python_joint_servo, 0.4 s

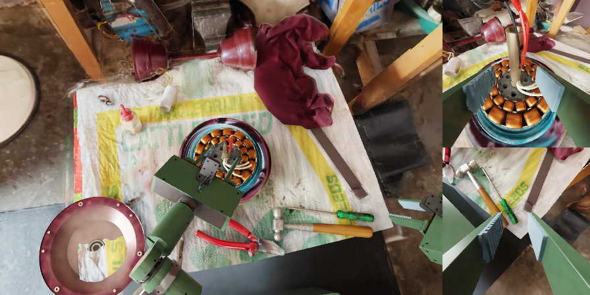R joints 113 -50 -99 -124 61 104 -7, 337 -323 129, 30 31 -90, 71 -70 0, 33. L joints -89 -94 143 -113 20 60 -17, 489 24 112, 70 -49 -52, -57 -82 1, 55. Camera 287 72 743, 34 -7 -94, -11 -99 4
right.servo_j([1.975, -0.876, -1.736, -2.165, 1.057, 1.820, -0.117])
right.gripper.move(0.033)
left.servo_j([-1.552, -1.647, 2.498, -1.976, 0.350, 1.040, -0.305])
left.gripper.move(0.055)

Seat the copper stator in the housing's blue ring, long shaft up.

right.servo_j([1.974, -0.871, -1.736, -2.161, 1.059, 1.818, -0.124])
right.gripper.move(0.034)
left.servo_j([-1.529, -1.620, 2.516, -2.064, 0.355, 1.099, -0.292])
